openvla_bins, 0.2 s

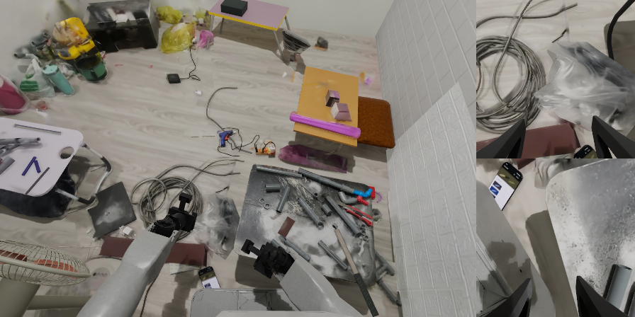R 85 389 909, -26 35 90, 48 -76 44, 38. L -204 229 972, 18 -5 98, 95 27 -16, 58. Base. Camera 1083, 0 -50 -86

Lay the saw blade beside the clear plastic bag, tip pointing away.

128 128 128 128 128 128 110 128 128 128 128 128 128 167 128 135 132
